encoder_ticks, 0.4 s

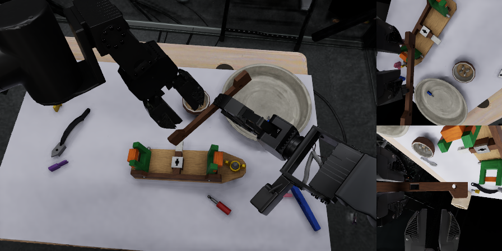R joints -110 -60 139 -137 28 30 -7, 455 -29 206, 61 73 -30, -7 42 90, 17. L joints -101 49 -95 -110 -158 -4 68, 420 46 231, -7 -44 -89, 61 -72 31, 30. Camera 155 21 759, 41 3 -91, 7 -100 0
793,1368,3633,488,2365,2392,1971,17,894,2611,968,797,248,2000,2816,30

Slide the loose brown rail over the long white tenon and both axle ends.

793,1368,3633,488,2365,2392,1971,0,878,2618,976,726,346,1758,2764,30
